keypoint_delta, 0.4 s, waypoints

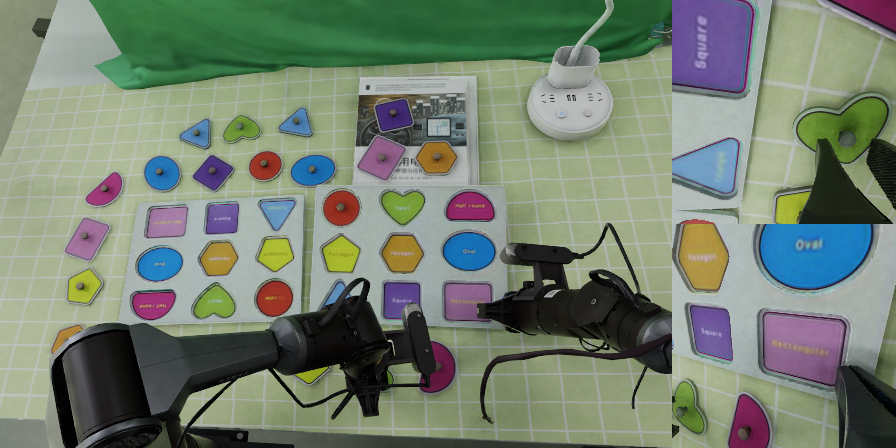R 144 814 218, -38 88 27, 92 39 4, 1. L -54 806 140, -1 100 1, 13 1 -99, 31. Camera 837, -11 90 41, 99 12 0

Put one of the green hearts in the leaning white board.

R501501500497500498506503498 L502500499503500498502500507
